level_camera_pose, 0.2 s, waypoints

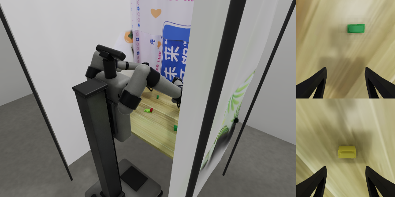R 264 845 1129, 0 100 -1, 91 1 43, 55. L 34 829 1368, 19 98 -2, -20 2 -98, 55. Camera 912, 0 56 83, 100 0 0
R566711532500600499591501543055 L508707592519598498480502402055

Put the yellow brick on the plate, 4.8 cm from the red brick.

R566712532499600500591501543055 L509707594517598498482501402056
